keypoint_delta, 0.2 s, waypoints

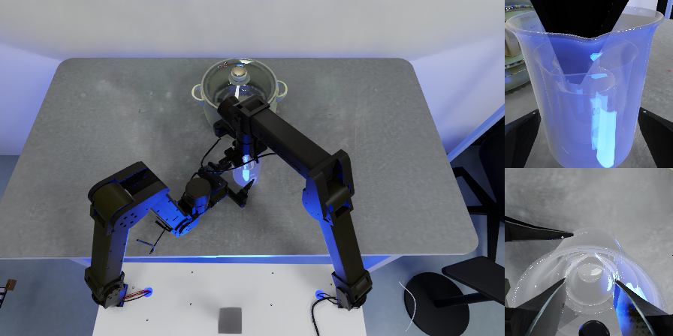R -12 767 451, -5 100 7, 80 -1 59, 38. L -26 812 430, 68 22 70, 72 1 -69, 84. Camera 859, 1 87 48, 100 -1 0

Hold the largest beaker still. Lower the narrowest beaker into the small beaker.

R500500500489500491509500506 L500500500495500505505500495
